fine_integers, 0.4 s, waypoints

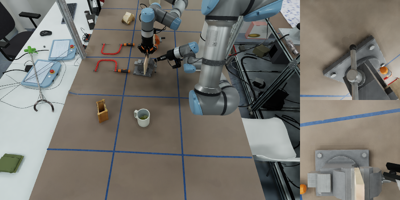R 439 160 171, 2 2 -100, -99 13 -2, 10. L 371 128 107, 78 -23 -58, 53 73 43, 16. Camera 378 1110 998, 3 -57 -82, -100 -4 0
43865,16010,17089,-20525,23395,-25,978,37066,12841,10732,8945,19991,1467,1623

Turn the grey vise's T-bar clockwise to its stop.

43865,16010,17089,-20501,23388,-49,53,36666,10468,6190,17395,14445,6554,1617
